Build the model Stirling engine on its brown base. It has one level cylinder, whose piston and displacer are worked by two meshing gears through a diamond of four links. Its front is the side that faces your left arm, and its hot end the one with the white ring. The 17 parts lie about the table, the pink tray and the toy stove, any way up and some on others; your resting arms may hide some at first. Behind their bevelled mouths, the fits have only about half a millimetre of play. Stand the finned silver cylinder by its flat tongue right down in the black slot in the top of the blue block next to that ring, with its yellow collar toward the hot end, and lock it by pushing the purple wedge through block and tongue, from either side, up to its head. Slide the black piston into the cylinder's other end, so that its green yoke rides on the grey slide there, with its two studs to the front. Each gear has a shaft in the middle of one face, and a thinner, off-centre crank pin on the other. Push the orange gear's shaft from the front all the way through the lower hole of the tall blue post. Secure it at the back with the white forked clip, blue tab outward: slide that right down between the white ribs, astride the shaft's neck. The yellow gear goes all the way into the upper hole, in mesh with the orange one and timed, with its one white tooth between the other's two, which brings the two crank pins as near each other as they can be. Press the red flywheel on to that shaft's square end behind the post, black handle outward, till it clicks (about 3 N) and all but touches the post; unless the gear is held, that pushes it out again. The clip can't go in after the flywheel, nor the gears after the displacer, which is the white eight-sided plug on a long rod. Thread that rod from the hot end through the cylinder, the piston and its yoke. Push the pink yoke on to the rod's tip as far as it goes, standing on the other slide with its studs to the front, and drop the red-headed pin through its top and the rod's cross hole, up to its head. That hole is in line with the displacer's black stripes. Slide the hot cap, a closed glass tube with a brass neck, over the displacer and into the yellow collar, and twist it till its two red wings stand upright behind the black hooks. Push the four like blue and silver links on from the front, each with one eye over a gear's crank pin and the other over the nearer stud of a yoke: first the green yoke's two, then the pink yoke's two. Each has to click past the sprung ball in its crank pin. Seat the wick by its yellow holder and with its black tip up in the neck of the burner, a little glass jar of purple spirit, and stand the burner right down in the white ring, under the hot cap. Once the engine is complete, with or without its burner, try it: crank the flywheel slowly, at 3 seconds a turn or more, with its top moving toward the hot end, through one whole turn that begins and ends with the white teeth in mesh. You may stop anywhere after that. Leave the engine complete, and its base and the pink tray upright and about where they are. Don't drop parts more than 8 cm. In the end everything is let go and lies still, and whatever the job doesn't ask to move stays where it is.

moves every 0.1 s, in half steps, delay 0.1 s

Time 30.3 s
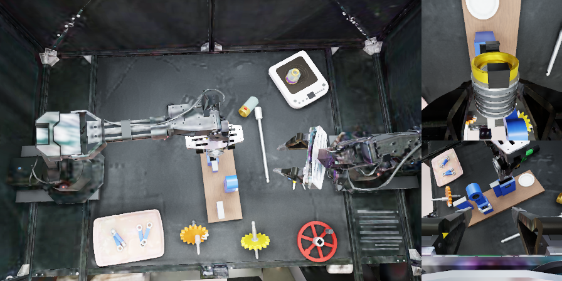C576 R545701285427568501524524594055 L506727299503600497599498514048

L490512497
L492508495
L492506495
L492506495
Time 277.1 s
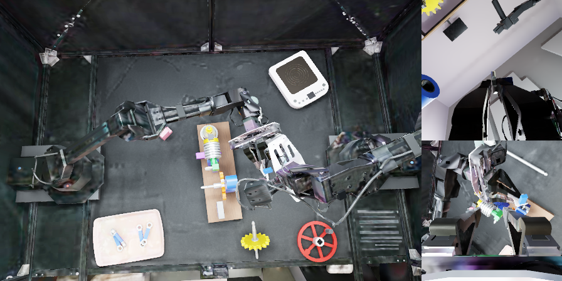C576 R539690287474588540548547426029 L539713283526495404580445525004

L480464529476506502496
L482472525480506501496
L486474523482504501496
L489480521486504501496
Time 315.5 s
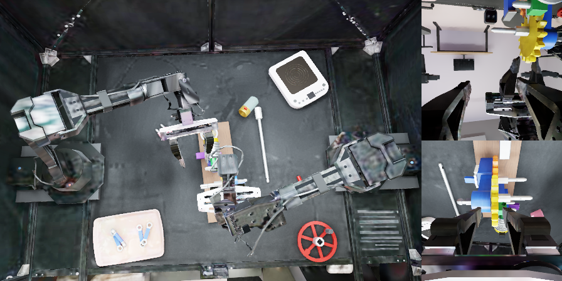C576 R515715269499592538401503489028 L493708284519545413597505523054

R497458482
R497480492
R494492498
R494496498
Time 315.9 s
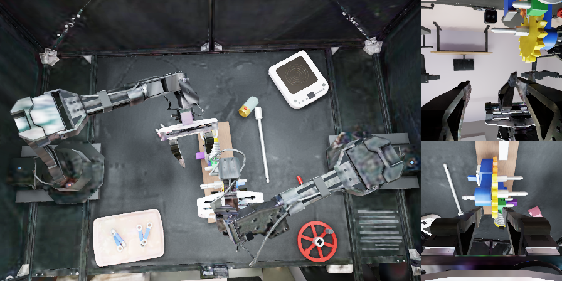C576 R515709267499592539401503489028 L493708284519545413597505523054

R496496498
hold
hold
hold
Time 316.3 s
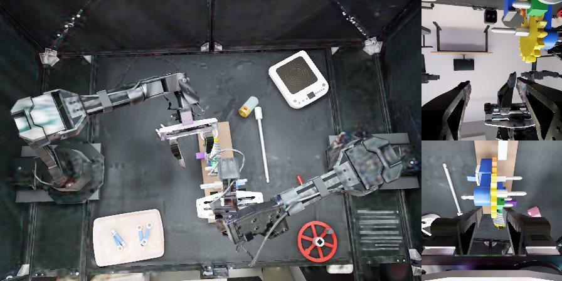C576 R515709266499592538401503489028 L493708284519545413597505523054

hold
hold
hold
R516510477496500502516 L494476506505496490500
R531518452492498503516 L487454509509492481500
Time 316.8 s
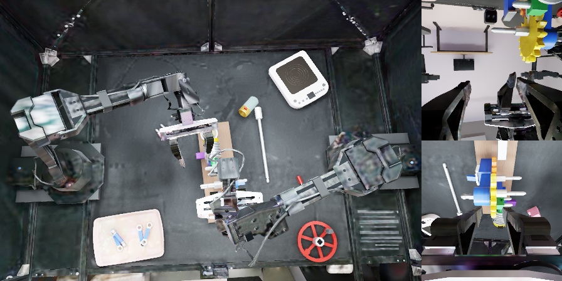C576 R515709266499592538401503489032 L493708284519545413597504523054

R544520437490496505508 L483440513510490477500
R552518433488496505500 L489448509510492475500
R558518438488498505500 L498458502510494475500
R558520444488500505500 L502466496510496475500
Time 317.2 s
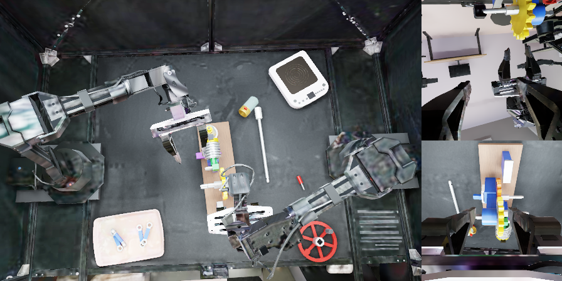C576 R521713256495594533401500486043 L491698286530547417595488528054

R562522448488500503500 L506470494510496475500
R563524452488502503500 L509474491510496473500
R565524452488502501500 L511476489510498473500
R569526456488502501500 L515480485510500475500
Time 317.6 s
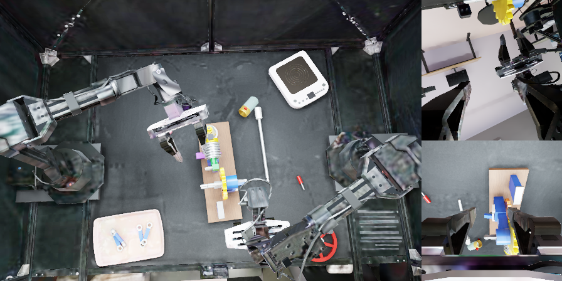C576 R532718245493596526401496486043 L493691286542547422590468529054

R573530459488502499500 L517482481512500475500
R571532463490502499500 L517484479512500475500
R572532467490504499500 L519484479512500475500
R576532469488504499500 L521484479512502473500
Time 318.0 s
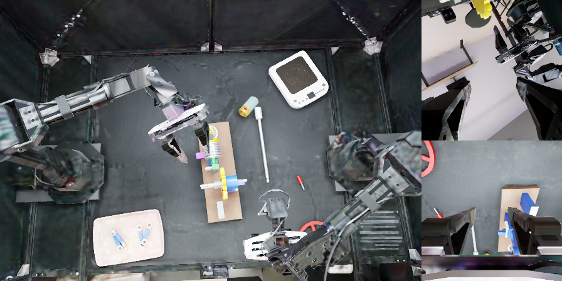C576 R542722238492598520401495487043 L496688285549546426584454528054

R576534473488504497500 L523486479510502475500
R578536477488506495500 L526486478512502475500
R579538481490506495500 L526488476512500475500
R577538483490506495500 L526488478512500475500
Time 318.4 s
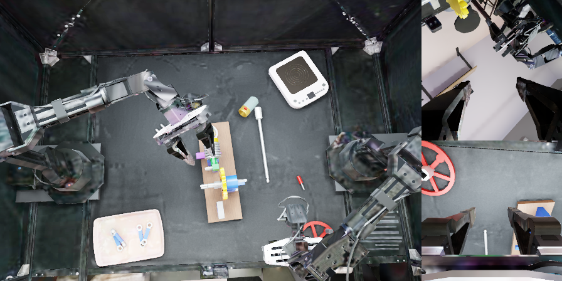C576 R554728233493599513401494490043 L500684283557543430575438524054

R581540487490506495500 L526490476514502475500
R583542491490508495500 L528490478514500475500
R580542495492508493500 L528492476514500475500
R580546501492508493500 L530490478514500475500
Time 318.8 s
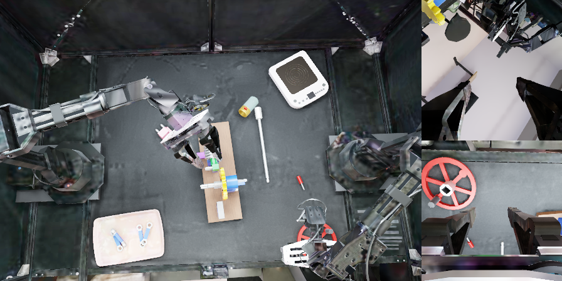C576 R567733230494600507400495493043 L504681280564539434564425518054

R580546505492508493500 L530492476516500475500
R578546507492510493500 L530492476516500477500
R575554511495510492500 L532494474516500477500
R571562517497508492500 L532494474518498475500
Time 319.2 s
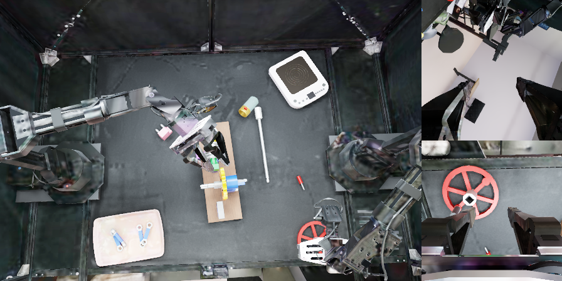C576 R580740229497600502400497498043 L509679278570535438552415511054

R565564518497508492500 L534496476518498477500
R545544515498508494500 L538498472522498475500
R525524512500506496500 L544498469526496472500
R513514511 L550504465528496470500
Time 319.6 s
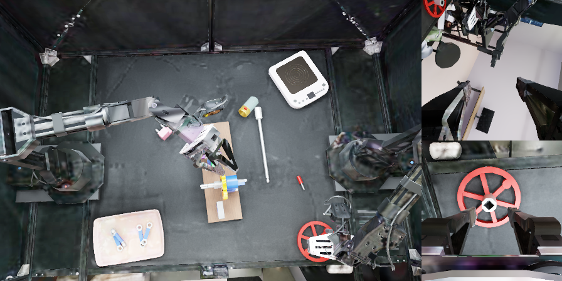C576 R588747230499600499400499501043 L516677274578530445535406499054

R509512511504502496500 L555508462530494472500
R509512511504502496500 L557516462532494474500
R509512509504502496500 L557516462534492474500
R509510509 L557520460538492476500
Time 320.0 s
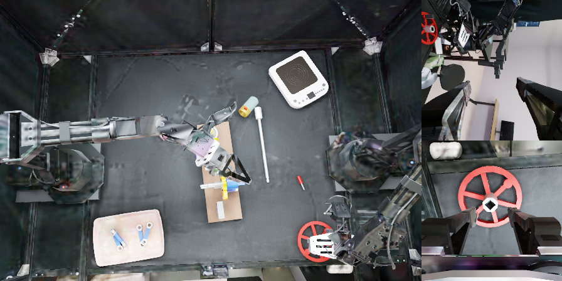C576 R589748231499600499400499501043 L524678269584526453520403484054

R506508504 L557524460537492480500
R504504504 L553530455539492483500
L551534453541492485500
L549542449543492487500
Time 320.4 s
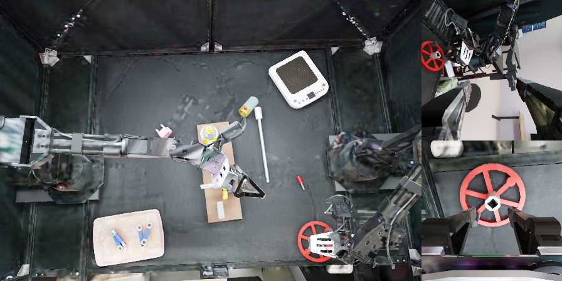C576 R589749232500600500400500502043 L532682264590525464510408462054

L547546449543492489500
L546554447545492493500
L544560445544494495500
L540562444544494495500
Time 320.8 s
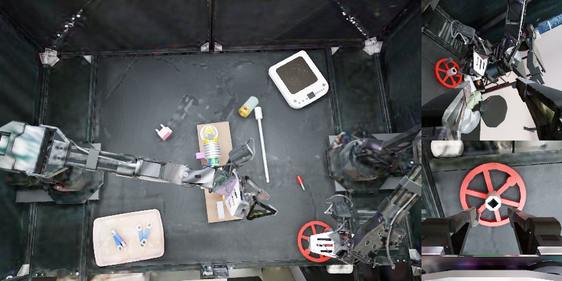C576 R589749232500600500400500502043 L540690257593528476509420440054

L536564446542496497500
L525546458532498496500
L523546459530500496500
L525556458534500498500
